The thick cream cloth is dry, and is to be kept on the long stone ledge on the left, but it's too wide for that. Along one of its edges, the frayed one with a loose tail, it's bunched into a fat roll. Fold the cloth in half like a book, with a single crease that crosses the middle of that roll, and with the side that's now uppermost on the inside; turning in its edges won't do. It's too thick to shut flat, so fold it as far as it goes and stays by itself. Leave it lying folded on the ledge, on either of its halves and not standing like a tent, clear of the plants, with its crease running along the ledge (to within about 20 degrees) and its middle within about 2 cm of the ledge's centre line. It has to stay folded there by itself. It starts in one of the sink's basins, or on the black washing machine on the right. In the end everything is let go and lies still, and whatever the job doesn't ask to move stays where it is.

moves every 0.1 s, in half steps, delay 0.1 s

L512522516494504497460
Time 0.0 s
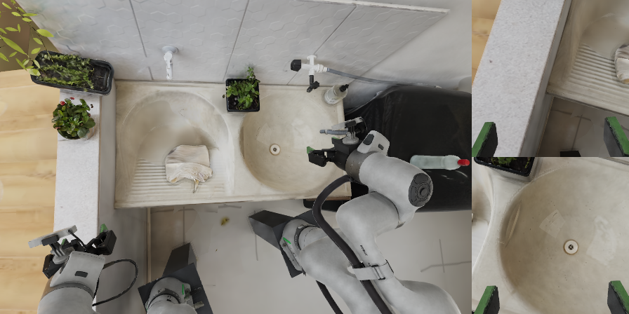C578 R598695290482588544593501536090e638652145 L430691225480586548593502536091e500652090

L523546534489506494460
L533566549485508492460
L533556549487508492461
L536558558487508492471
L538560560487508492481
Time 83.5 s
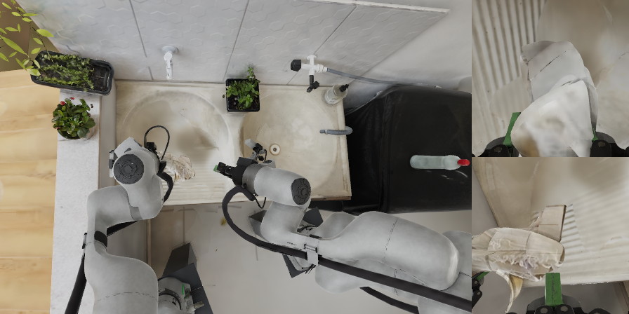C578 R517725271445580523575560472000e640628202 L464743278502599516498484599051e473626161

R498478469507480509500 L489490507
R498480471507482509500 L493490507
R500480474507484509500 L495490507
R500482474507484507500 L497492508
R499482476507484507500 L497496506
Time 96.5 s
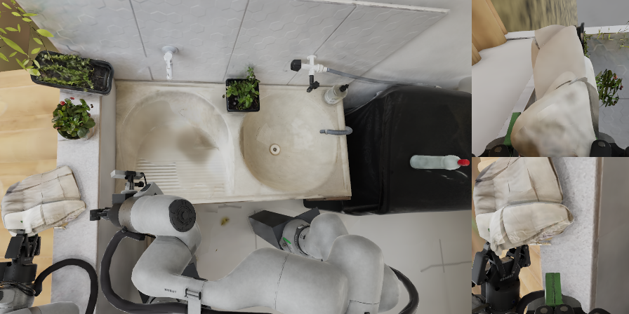C578 R431705236429570498570572502000e580633200 L376726229501516599507402516051e439669082

L520514458496524471490
L515522464493520477490
L510524469493516481490
L507528479492512487490
L506532485491508491490
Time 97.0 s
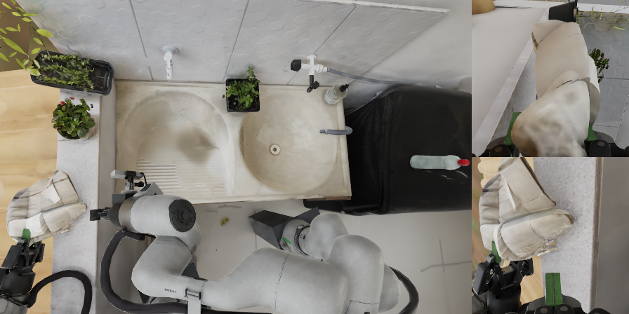C578 R431705236429570498570572502000e580633200 L379726223514512598496401513050e442664084

L504534488491506495490
L505538491488506496490
L507538493488506496490
L507536493490506497490e492486515
L509532493490506499490e494486513
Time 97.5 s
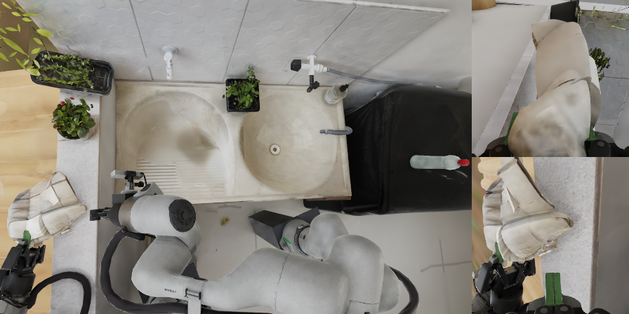C578 R431705236429570498570572502000e580633200 L379728222515511598494401512050e442664084

L511530493490506499490
L511528493490506499490
L511528493490506497490
L511528495490506497490
L511526495490506497490
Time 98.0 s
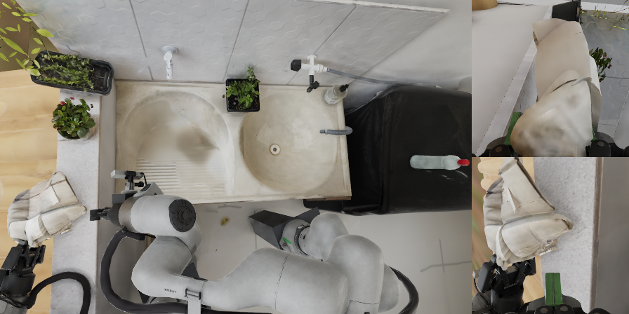C578 R431705236429570498570572502000e580633200 L379728222515512598494401513050e441665084

L511526495490506499490
L513526496490506499490
L513526496490506499490
L513526496490506497490
L513526496490506497490
L513526496490506497490
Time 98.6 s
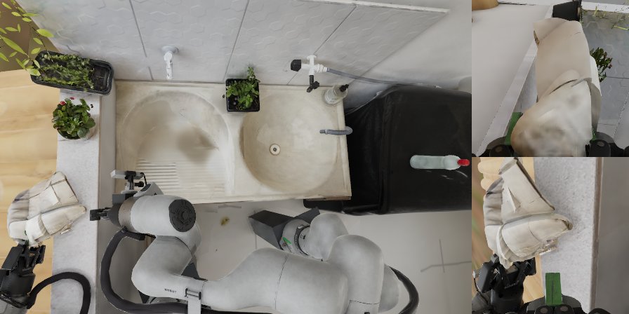C578 R431705236429570498570572502000e580633200 L379728222516512598494401513050e441665084

L513526496492506497490
L513526496492506499490
L513524496492506499490
L513524496492506499490
L513524496492506499490
L513524496492506499490
L513524496492506499490
L513524496492506497490
L513524496492506497490
L513524496492506497490
L513524496492506499490
L512524498492506499490
L512522498492506499490
L512522498492506499490
L512522498492506499490
L512522498492504497490
L512504500490510511490
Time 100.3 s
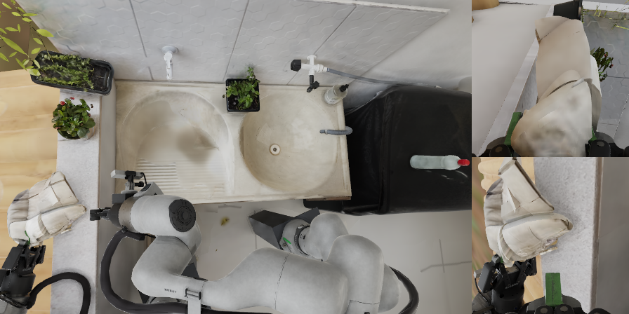C578 R431705236428570498570572502000e580633200 L379729222516512598494401513050e441665084

L514488504491516523490
L513470506491520535490
L511460508492522541490
L509456505492522545490
L510450503494520546490
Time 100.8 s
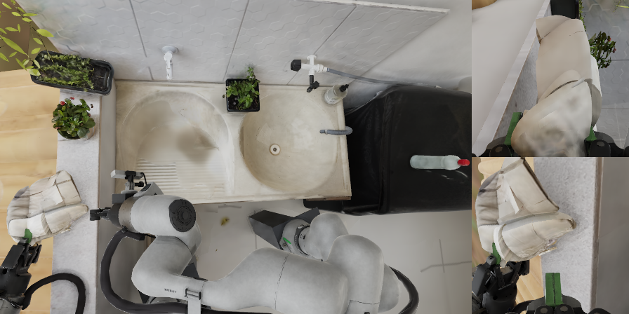C578 R431705236428570498570572502000e580633200 L381725224522517596511402515050e441663085

L512450500494520546490
L514448498496518544490
L537446495494514542490e553470497
L551448497495510538490
L559454496496506530490
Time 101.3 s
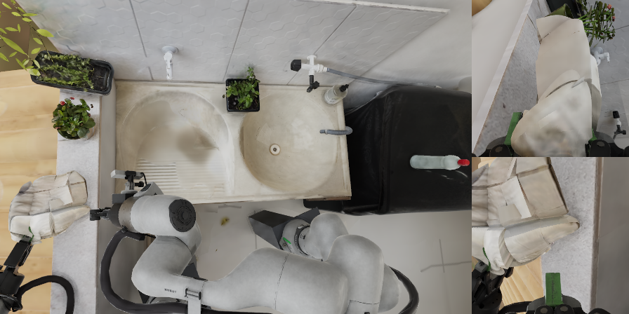C578 R431705236428570498570572502000e580633200 L385717225528527592539409514050e445659086

L557464496497502524490
L553474497499500518490
L546478501500500514490
L540480502500498512490
L536480503501498510490
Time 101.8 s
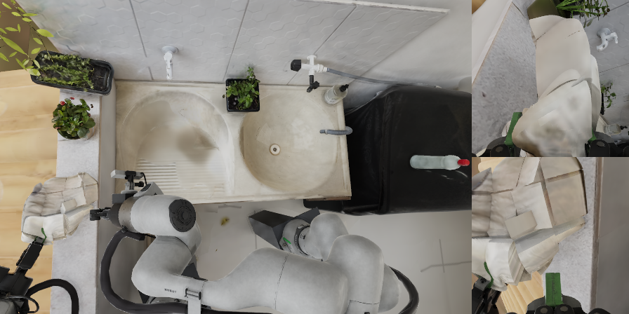C578 R431705236428570498570572502000e580633200 L394713225528533590553416514050e455656084

L532482503501498508490
L530482502501498506490
L528482502501498506490
L528482502501498506490
L524484503
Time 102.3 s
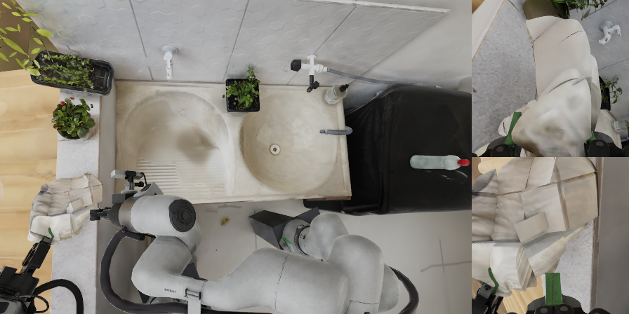C578 R431705236428570498570572502000e580633200 L398712225526535590557419515049e459656083

L518484503
L514486502
L510486503
L508486503
L506486503
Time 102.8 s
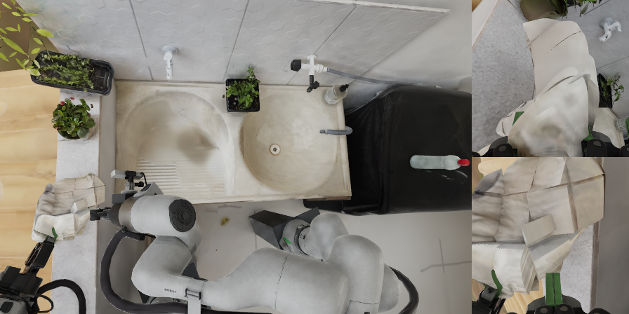C578 R431705236428570498570572502000e580633200 L400712225526536590559421515046e460656083

L506486501
L504488501
L504490501
L502492502
L500492502
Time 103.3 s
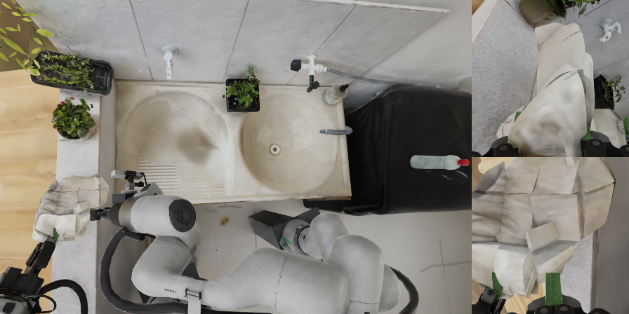C578 R431705236428570498570572502000e581633200 L401711225525536590560421515045e462657082

L497494504
L498496502
L498498502
hold
hold
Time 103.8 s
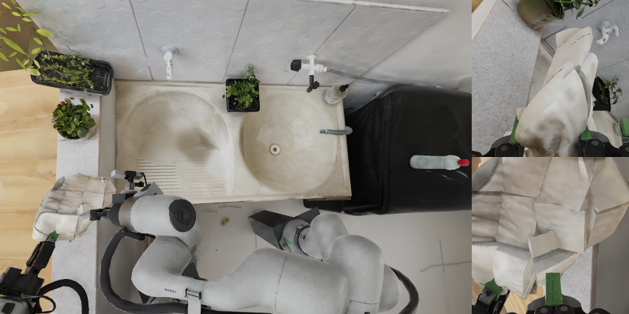C578 R431705236428570498570572502000e581633200 L401710225525535590558420515044e462657082

hold
hold
hold
hold
hold
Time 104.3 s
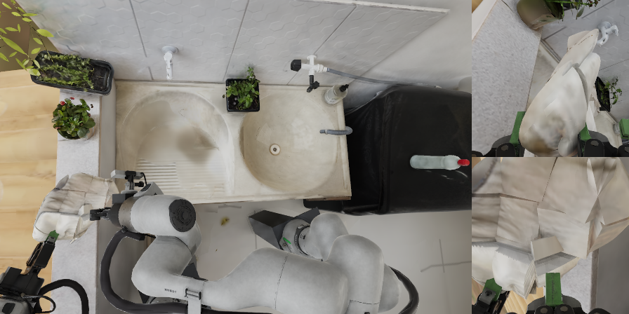C578 R431705236428570498570572502000e581633200 L401710225525535590558420515043e462657082

hold
hold
hold
hold
hold
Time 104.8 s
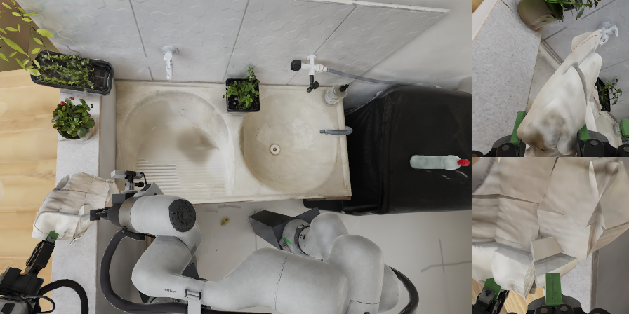C578 R431705236428570498570572502000e581633200 L401710225525535590558420515043e462657082

hold
hold
hold
hold
hold
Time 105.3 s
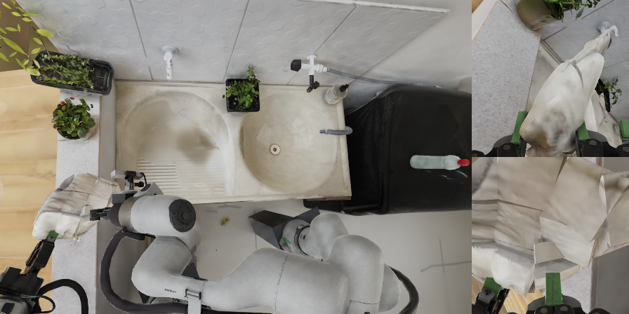C578 R431705236428570498570572502000e581633200 L401710225525535590558420515041e462657082

hold
hold
hold
hold
hold
